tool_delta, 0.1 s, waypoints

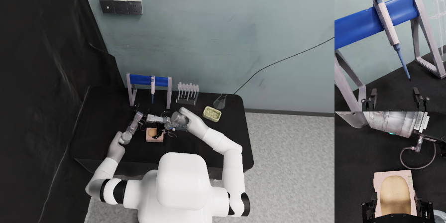R -55 1125 519, -59 80 6, 8 -1 100, 70. L -143 1106 689, 35 7 93, 88 30 -35, 70. Camera 1207, 2 86 51, 100 -2 0

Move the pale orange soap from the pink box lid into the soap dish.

R499500505500500500500
